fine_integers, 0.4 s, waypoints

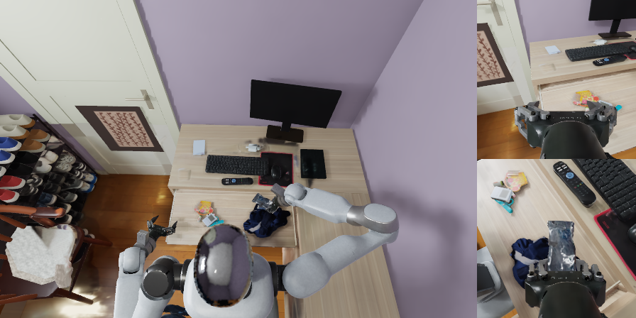R 410 -180 130, 19 30 -93, 84 -54 0, 61. L 305 346 202, 80 -20 -57, -25 -97 -2, 102. Camera -100 -45 1422, 53 3 -85, 2 -100 -2
41010,-18042,13035,-25685,-14017,-4746,6074,30524,34620,20198,26743,-3564,14056,10180

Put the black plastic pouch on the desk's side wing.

41527,-30129,13253,-28827,-8074,-5320,2030,30524,34620,20198,26743,-3564,14056,10180
